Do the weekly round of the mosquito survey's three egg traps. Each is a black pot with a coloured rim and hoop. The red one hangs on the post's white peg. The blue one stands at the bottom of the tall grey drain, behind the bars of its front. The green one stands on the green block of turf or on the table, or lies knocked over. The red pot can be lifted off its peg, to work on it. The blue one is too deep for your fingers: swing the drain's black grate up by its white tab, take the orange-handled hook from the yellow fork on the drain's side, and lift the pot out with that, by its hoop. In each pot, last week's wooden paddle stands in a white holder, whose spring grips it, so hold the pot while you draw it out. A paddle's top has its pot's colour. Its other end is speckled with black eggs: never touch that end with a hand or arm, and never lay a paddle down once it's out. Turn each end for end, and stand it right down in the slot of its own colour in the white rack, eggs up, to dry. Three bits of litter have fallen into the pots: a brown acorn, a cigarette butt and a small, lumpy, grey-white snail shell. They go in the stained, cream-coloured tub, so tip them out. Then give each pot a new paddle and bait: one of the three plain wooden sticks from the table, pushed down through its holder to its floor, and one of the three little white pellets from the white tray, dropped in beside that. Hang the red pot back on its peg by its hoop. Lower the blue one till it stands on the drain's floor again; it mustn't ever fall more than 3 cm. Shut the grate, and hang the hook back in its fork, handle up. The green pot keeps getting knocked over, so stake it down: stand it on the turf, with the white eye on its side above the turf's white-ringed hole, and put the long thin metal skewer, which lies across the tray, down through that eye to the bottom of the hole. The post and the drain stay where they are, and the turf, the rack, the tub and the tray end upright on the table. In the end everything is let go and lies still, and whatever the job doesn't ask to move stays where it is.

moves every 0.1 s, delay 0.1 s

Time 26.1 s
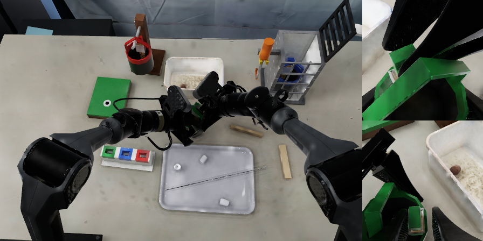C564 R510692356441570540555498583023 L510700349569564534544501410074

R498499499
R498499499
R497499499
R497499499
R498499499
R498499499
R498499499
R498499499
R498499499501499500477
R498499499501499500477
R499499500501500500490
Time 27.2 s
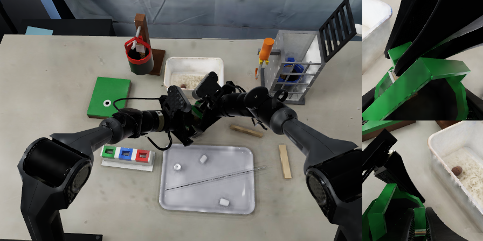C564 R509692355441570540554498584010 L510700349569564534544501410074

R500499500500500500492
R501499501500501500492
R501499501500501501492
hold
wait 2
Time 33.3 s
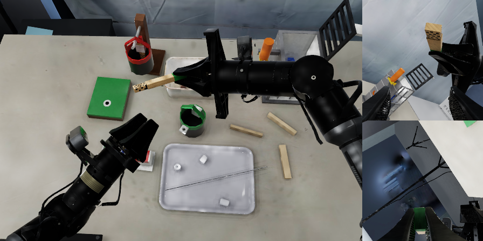C564 R496621329410534528513581443010 L484630314565480574544431443058

R500497493486505508492 L502484504502498495500
R500498494487504507492 L507482510502498496500
R500500494487504507492 L507485509503499497500
R501502494487504508492 L504489505502499498500
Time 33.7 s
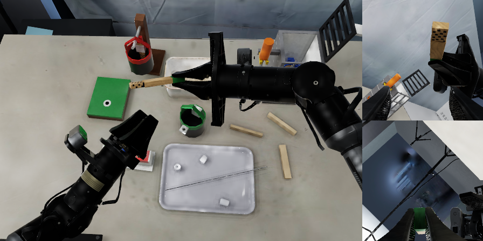C564 R496621326408530527503572430010 L485626316563478575542429444058

R501513493486504509492 L501492502
R501524492484504509492 L500493501
R501527494489504507492 L500493501
R502525496493503504492 L500493501
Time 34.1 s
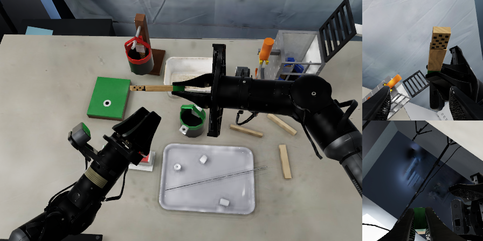C564 R495627323407525526493558419010 L485627317562478575542429444058

R502514498498502502492 L500493501
R502505499 L500493501
L500493501
R502498499 L500493501
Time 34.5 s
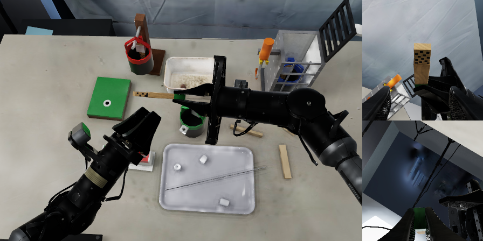C564 R495631323407523527490556418010 L485626317562478575542429444058

R502499499 L500494501
R501499498 L500496500
R501499498 L500496500
R502499499 L500496500
R502499499 L500496500
R502499499 L500496500
R501499498 L500496500
R501499498 L500496500
L500496500
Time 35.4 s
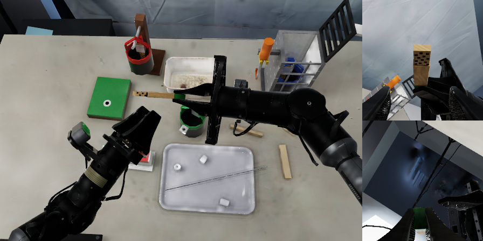C564 R495630323407523527490557418010 L485626317562478575542429444058

L500496500
L500496500
L500496500
L500497500
L500498500
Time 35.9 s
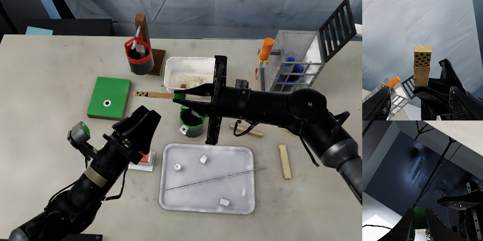C564 R495630323407523528490557418010 L485625317562477575542429444058

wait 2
L506497508
L511494516
L512493517
L511495516
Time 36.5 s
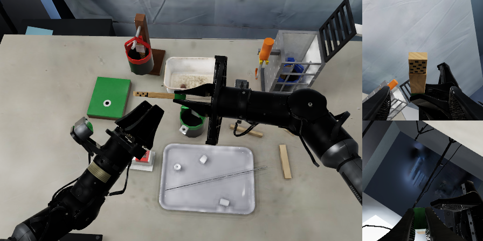C564 R496630323407523528490557418010 L488624320562477575542429444058

L510495513
L509494512
L505496508
L502498504
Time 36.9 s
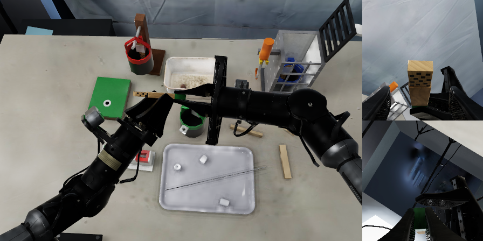C564 R496630323407523528490557418010 L491623324562477575542429444058

hold
hold
hold
L500500500500502500460
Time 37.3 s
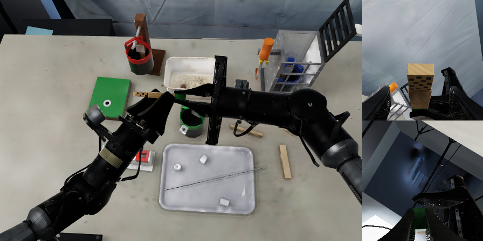C564 R496630323407523528490557418010 L492623325562477575542429444058

L500500500500502500460
L500500500500501500460
L500500500500500500475
L500500500500500500484
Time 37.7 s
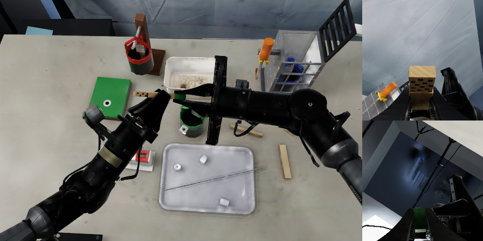C564 R496630323407523528490557418010 L492623325563477574541429443017

L500500500500500500484
R500501500500500500516 L500500500500500500484
R500501500500500500516
R500501500500500500512
hold
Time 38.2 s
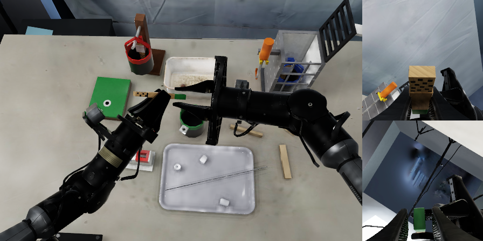C564 R496630323407523528490557418023 L492623325563477574541429443017

hold
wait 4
R513497498
R526495495
R535505497497502496500 L486505504500493504490
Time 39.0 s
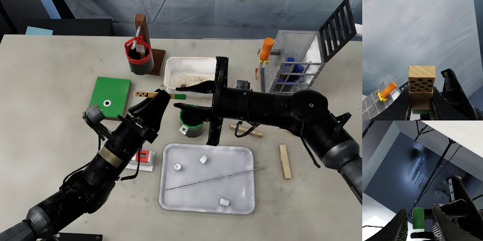C564 R499630322407523529489557419024 L492623325563477574541429443017

R537517499494503492500 L472510507500487508490
R541538506487506487500 L455521509498479514490
R546552511483509483500 L444529509496475518490
R550561514480511480500 L442538505492476522490
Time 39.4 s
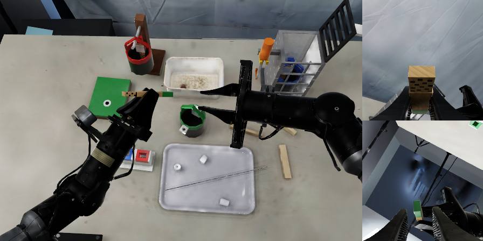C564 R510636323411534531489552415024 L483626327553481583556434449017

R551564515479512479500 L444542502490478523490
R552567516478512478500 L450548498487482524490
R552569516477512478500 L455551496485485524490
R553569516477513478500 L462554493483489525490
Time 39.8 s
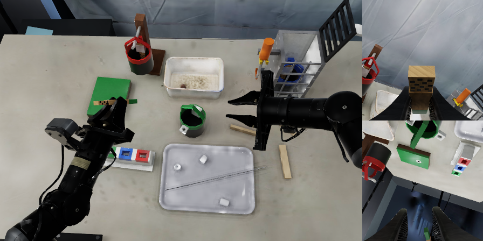C564 R529658328429562532487533406024 L463640330531504595583451475017

R553567516478513479500 L468555492482492525490
R554564517480513479500 L474556491481496525490
R554563519480514478500 L478557491480499524490
R550557518482513480500 L482557492479502523490
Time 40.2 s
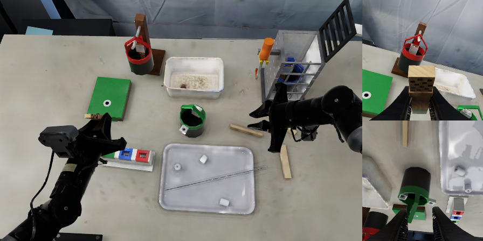C564 R545680331449583521480512403024 L453658328518529594596474489017

R547551518484513481500 L486557493478504522490
R535543515489510486500 L489556493479506520490
R525537513492508490500 L491557494479507518490
R513530510496505494500 L495544494485506511490
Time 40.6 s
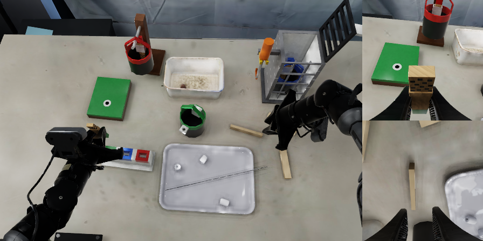C564 R556694334464593512472502404024 L448672328512548587599494490017

R504526508498503497500 L499532495491505506490
R501517506 L502521495495503502490
R501510503 L503515496497502500490
R501506500 L503513496
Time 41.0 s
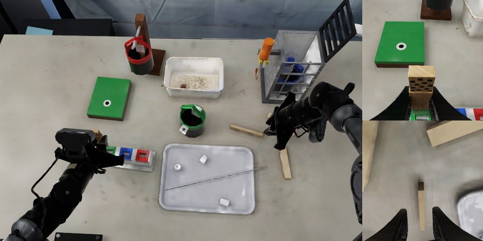C564 R558700337468594512469501405024 L447682327511557581599502486017

R500505499 L502513497
R500505499 L501514497
R500505499 L501515497
R500505499 L501514497
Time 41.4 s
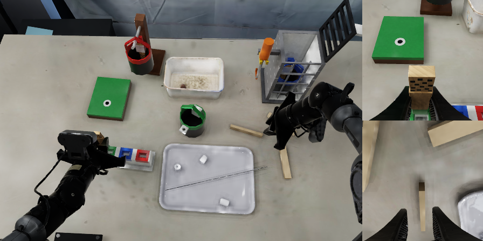C564 R558700337468594512469501405024 L447686327511558581599501486017

R500505499 L501512497499501499490
R501504499 L501509497
R501503499 L500507496
L499505497
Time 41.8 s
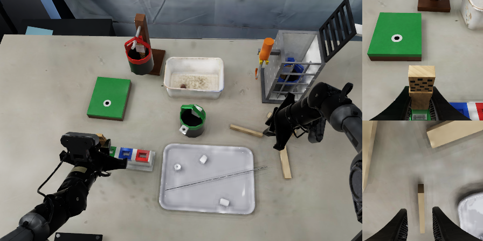C564 R558701336468594511469501405024 L448687327512558581599501484017

L498505497
L498505497
L499504497
L499504497
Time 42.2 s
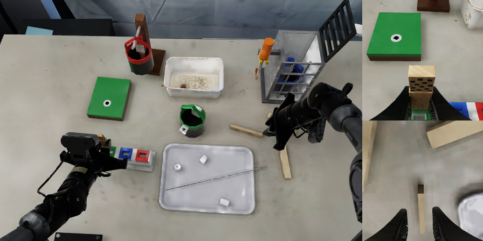C564 R558701336468594511469500405024 L448688327512558581599501484017

L498504497
L498504497
L498504497
L498504497
L499504497
L499504497
L498504497
L498504497
L498504497
L499504497
L499504497
R497509501 L499505496
R495518501 L499506495
R493521501499500499500 L499506495
R492520502 L499506496
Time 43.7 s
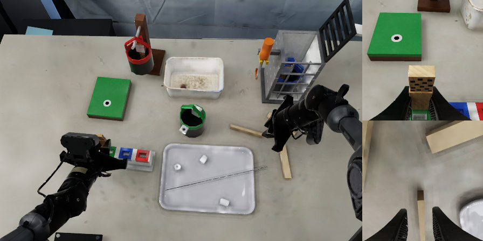C564 R557706336469595510468499405024 L448688327512558581599501484017

R492515503 L499505496
R493513503 L499505496
R493512502 L499505496
R493512502 L499505496
